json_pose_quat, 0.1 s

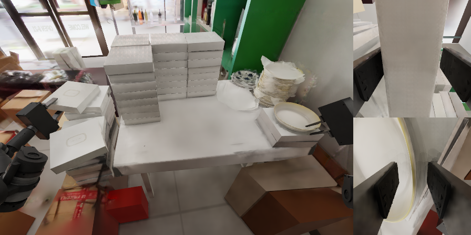R 593 -592 115, 48 17 -86, -81 -30 -50, 30. L 748 600 129, 99 -10 0, 0 1 100, 59. Base. Head 0 44. Camera 146 -2 614, 72 0 -69, 0 -100 0
{"right": {"position": [0.593, -0.592, 0.115], "rotation": [0.213, -0.792, 0.552, -0.152], "gripper": 0.030}, "left": {"position": [0.748, 0.600, 0.129], "rotation": [0.527, 0.524, 0.475, 0.472], "gripper": 0.059}, "base": [0.000, 0.000, 0.000], "head": [0.000, 0.766]}

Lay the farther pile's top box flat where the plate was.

{"right": {"position": [0.592, -0.592, 0.115], "rotation": [0.213, -0.791, 0.552, -0.152]}, "left": {"position": [0.748, 0.601, 0.130], "rotation": [0.527, 0.523, 0.475, 0.472], "gripper": 0.053}, "head": [0.000, 0.763]}
